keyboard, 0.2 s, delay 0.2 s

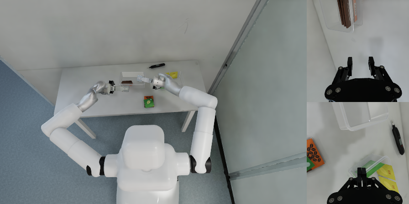R 9 1135 753, -13 83 54, 20 -51 84, 0. L -286 1081 686, 4 83 56, -5 56 -83, 31. Camera 1251, 0 89 46, 100 0 0

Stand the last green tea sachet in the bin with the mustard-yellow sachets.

R> a13 f18 s13 q7 l4 L> x1
